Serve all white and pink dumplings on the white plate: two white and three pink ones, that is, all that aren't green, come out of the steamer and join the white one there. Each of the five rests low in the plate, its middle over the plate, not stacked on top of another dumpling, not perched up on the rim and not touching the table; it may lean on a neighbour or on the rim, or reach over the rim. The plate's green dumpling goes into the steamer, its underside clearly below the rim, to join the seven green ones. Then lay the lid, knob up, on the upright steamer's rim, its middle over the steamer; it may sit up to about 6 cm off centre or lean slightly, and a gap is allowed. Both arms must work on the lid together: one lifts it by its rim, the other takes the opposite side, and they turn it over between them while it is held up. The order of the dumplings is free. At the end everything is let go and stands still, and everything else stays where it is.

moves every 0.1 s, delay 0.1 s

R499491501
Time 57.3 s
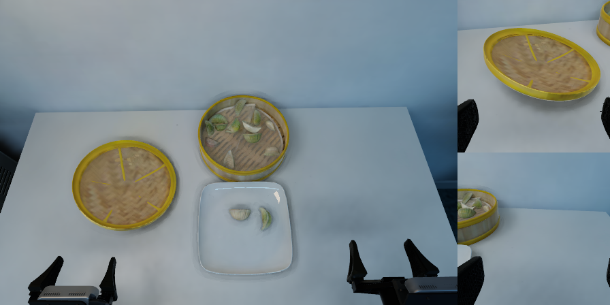C562 R574649280499523597600495502100 L426656272500535594600505498099

R498482501500499500500
R495459504500497500500
R493441506500496500500
R490427512499495500500
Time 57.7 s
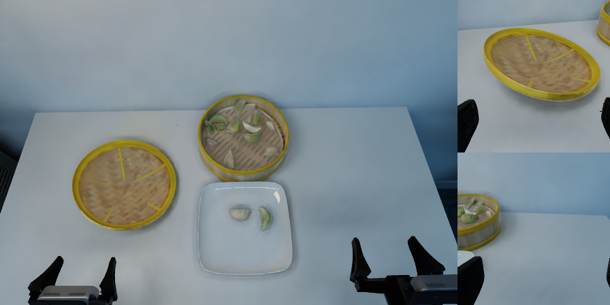C562 R573641280498523597600496503100 L426656272500535594600505498099

R489422517498494500500
R486423526496493500500
R483426532494492500500
R478434542491492500500
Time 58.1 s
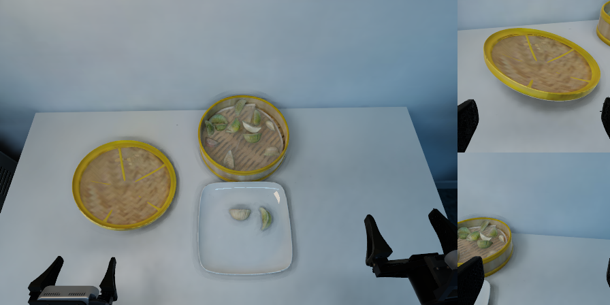C562 R568612288490526596599497511100 L426656272500535594600505498099

R475441549490491499500
R470457559487492499500
R467470566485492497500
R460490568482491497500
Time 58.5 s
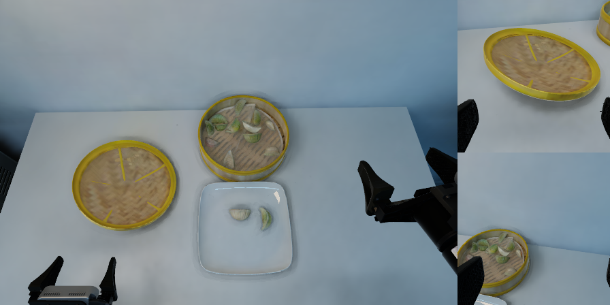C562 R558594306480538590598498522100 L426656272500535594600505498099

R458505568481491496500
R455523563480491495500
R453535559480491495500
R454547550480491494500
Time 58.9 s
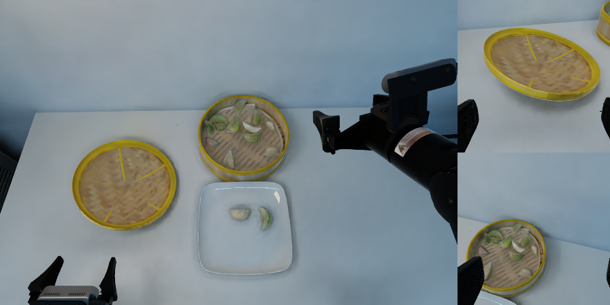C562 R545599326476557579595499530100 L426656272500535594600505498099

R455553544480491494500
R457560536480492493500
R459563530480492493500
R466557520483494494500
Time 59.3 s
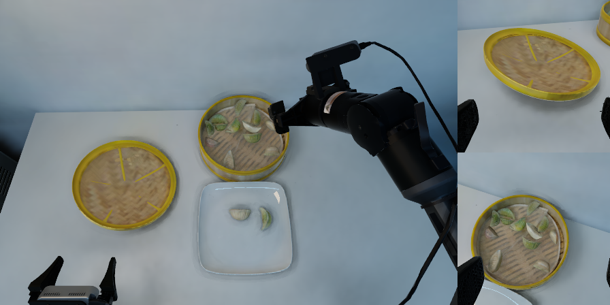C562 R529618340474575561592500538100 L426656272500535594600505498099

R473549513486495494500
R482532506491496496500
R489519503495497498500
R494507501498498499500
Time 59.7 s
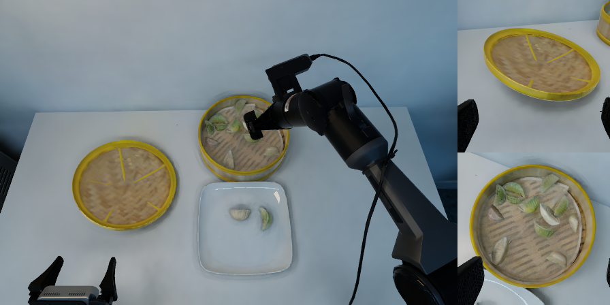C562 R521635344477585547590501543100 L426656272500535594600505498099

R497501501
R498498501
R499498501
hold
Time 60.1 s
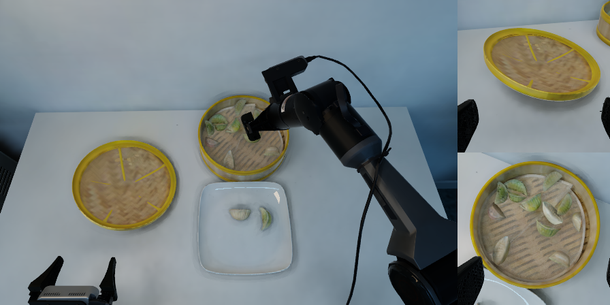C562 R520636345477586546590501543100 L426656272500535594600505498099

hold
hold
hold
hold
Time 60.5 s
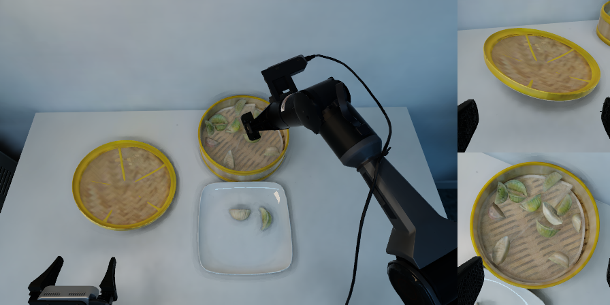C562 R520635345477586546590500544100 L426656272500535594600505498099

hold
R493509502500496499460
R486517505500493499460
R471534511500485498460
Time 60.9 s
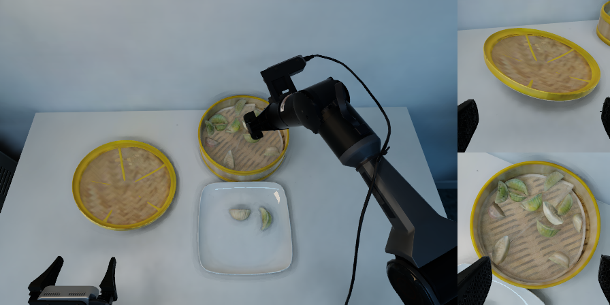C562 R519637345477586545589500546077 L426656272500535594600505498099

R459547516501479497475
R450556520501474496488
R447558521502472496500
R451552520502475497500
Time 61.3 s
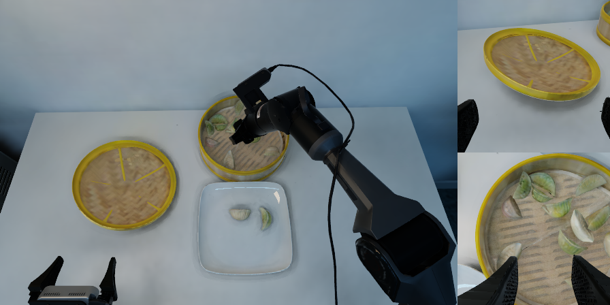C562 R504656349470588536573497568043 L426656272500535594600505498099

R456546518503477497500
R468532514503483498500
R478520510502488499500
R489508505501494500500
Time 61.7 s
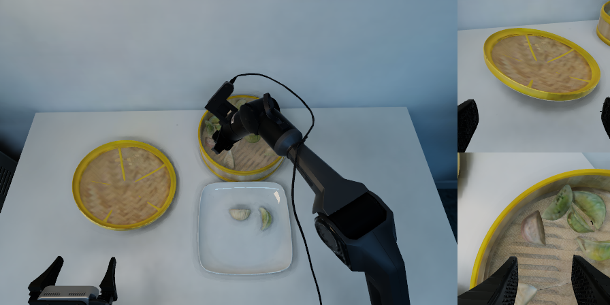C562 R492670353465589530557495582043 L426656272500535594600505498099

R495501501
hold
R499498500
R499498500
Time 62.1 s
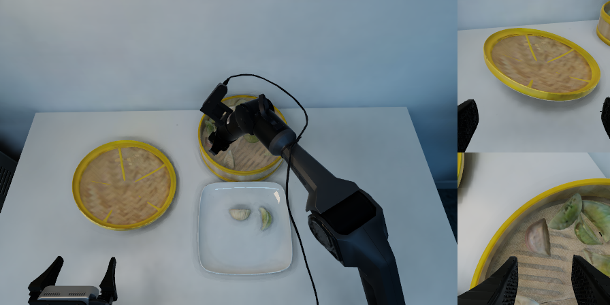C562 R490671354464589529554495584043 L426656272500535594600505498099

R500498500
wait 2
R497507502
R495514504
R491524507
R489530509
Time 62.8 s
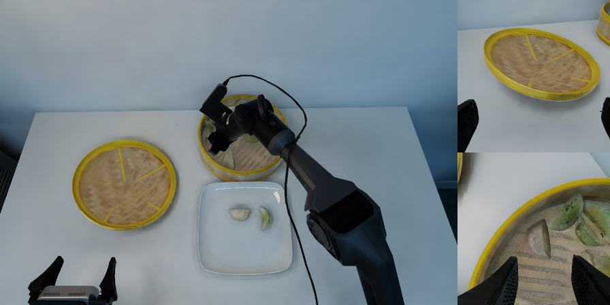C562 R490673354464589528554495584043 L426656272500535594600505498099

R489528510
R489524509
R492516508
R493511507
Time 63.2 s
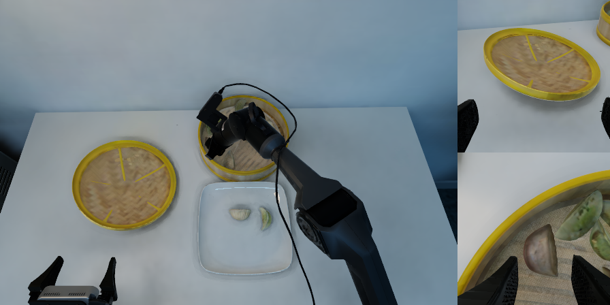C562 R487684356465589527553495584043 L426656272500535594600505498099

R496505506
R497501505
R498500503
R498500503
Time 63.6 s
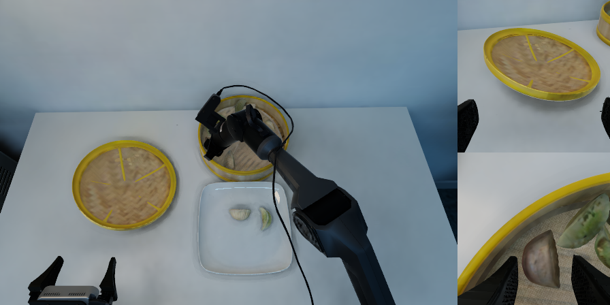C562 R486685356464589528553495584043 L426656272500535594600505498099

R499500503
R499500502
R499500502
hold
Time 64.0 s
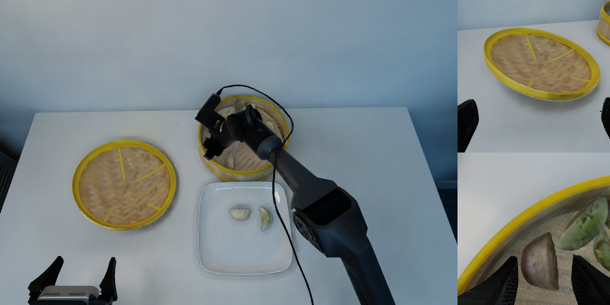C562 R486685357464589529554494584043 L426656272500535594600505498099

hold
hold
hold
R500501500500500500495
R500501500500500500495
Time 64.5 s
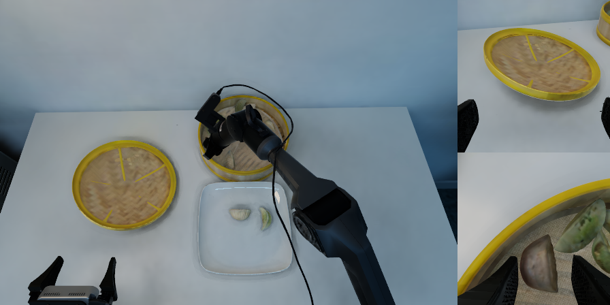C562 R486685357464588529554494584042 L426656272500535594600505498099

R500501499500500500492
R500501499500500500492
R501501499500500500492
R501500500500500500492
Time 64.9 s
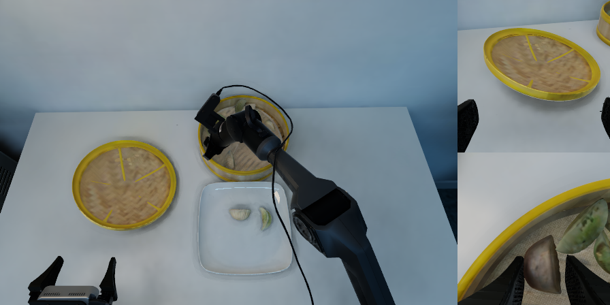C562 R485685357463588530554494584031 L426656272500535594600505498099

R501499500500500500492
R501499499499500500492
R501500499499500500492
R501500499500500500495
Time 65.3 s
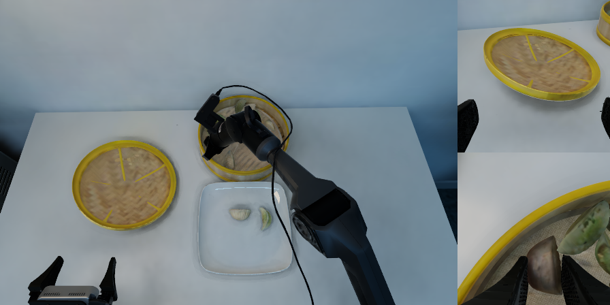C562 R485685357463588530554494584027 L426656272500535594600505498099

R501500499500500500506
hold
hold
hold
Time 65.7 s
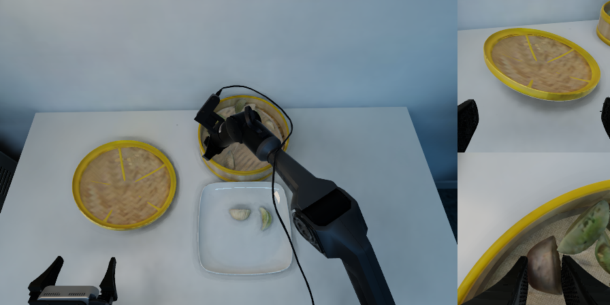C562 R485685357463588530554494584027 L426656272500535594600505498099

hold
R503490497
R507480494
R513461486
R517443481
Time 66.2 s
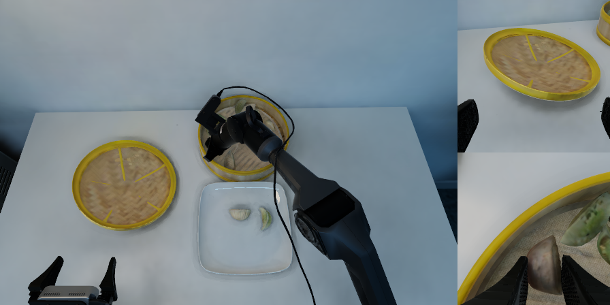C562 R487682354464589528554495584027 L426656272500535594600505498099

R518443465
R516453451
R512474437501500501500
R506487430
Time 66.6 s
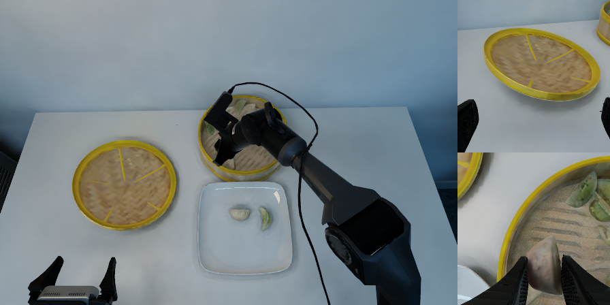C562 R495667339465590527554496584027 L426656272500535594600505498099

R502494425
R502495425503500501500
R503494427504500501500
R504494428504500502500
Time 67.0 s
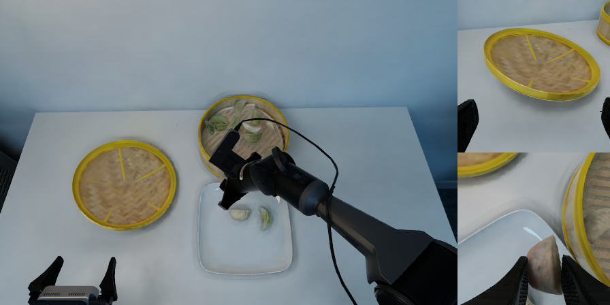C562 R498667311465590525554497584027 L426656272500535594600505498099

R502497432504500502500
R501501436504500502500
R494516456504500502500
R489529475503500502500
